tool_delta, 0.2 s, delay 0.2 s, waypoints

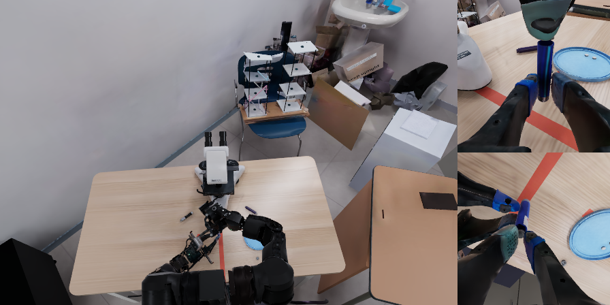R -73 1155 381, -1 100 0, 79 0 61, 9. L -79 1204 373, 80 -1 61, 61 0 -80, 12. Camera 1285, -2 83 56, 100 2 0

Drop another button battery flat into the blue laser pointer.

R500500500500500500506 L501500501500500500488
